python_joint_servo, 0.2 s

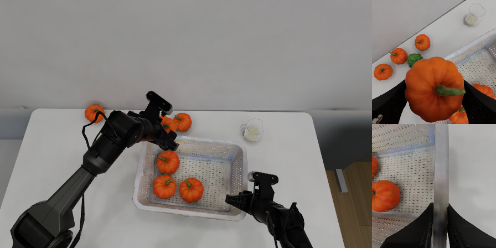R joints 10 66 -39 15 39 9, 263 -224 179, 49 23 -84, -6 -95 -29, 14. L joints -34 109 -114 0 67 0, 411 23 292, 45 -29 -85, -57 -82 -2, 71. Camera 29 -49 1002, 50 1 -87, 4 -100 2
right.servo_j([0.180, 1.150, -0.675, 0.257, 0.683, 0.162])
right.gripper.move(0.014)
left.servo_j([-0.591, 1.901, -1.989, -0.003, 1.166, -0.007])
left.gripper.move(0.071)

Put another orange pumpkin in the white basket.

right.gripper.move(0.000)
left.servo_j([-0.691, 1.925, -1.969, 0.064, 1.142, -0.096])
left.gripper.move(0.030)
